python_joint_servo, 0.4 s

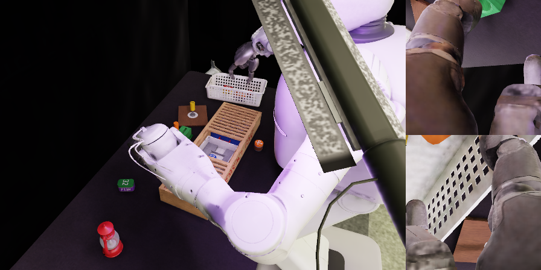R joints 36 -85 40 108 -112 20 -11, 395 -390 115, -1 -12 -99, -100 9 0, 58, tips -56 -60 202, -53 -130 202, -26 -77 96, -5 -81 91, 14 -87 80. L joints 43 -55 45 96 -103 25 -3, 483 185 141, -2 -42 -91, 100 -1 -2, 47, tips -47 67 199, -45 123 198, -22 72 103, -2 75 100, 16 82 88. Camera 82 756 804, 30 -69 -66, -91 -40 1
right.servo_j([0.634, -1.478, 0.702, 1.884, -1.947, 0.357, -0.184])
right.gripper.move(0.058)
right.move_thumb(-0.056, -0.060, 0.202)
right.move_index(-0.053, -0.130, 0.202)
right.move_middle(-0.026, -0.077, 0.096)
right.move_ring(-0.005, -0.081, 0.091)
right.move_little(0.014, -0.087, 0.080)
left.servo_j([0.752, -0.958, 0.788, 1.669, -1.803, 0.429, -0.060])
left.gripper.move(0.047)
left.move_thumb(-0.047, 0.067, 0.199)
left.move_index(-0.045, 0.123, 0.198)
left.move_middle(-0.022, 0.072, 0.103)
left.move_ring(-0.002, 0.075, 0.100)
left.move_little(0.016, 0.082, 0.088)

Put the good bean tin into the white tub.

right.gripper.move(0.061)
right.move_thumb(-0.055, -0.061, 0.202)
right.move_index(-0.052, -0.130, 0.202)
left.servo_j([0.947, -0.662, 0.602, 1.253, -1.878, 0.355, -0.075])
left.gripper.move(0.050)
left.move_thumb(-0.047, 0.068, 0.199)
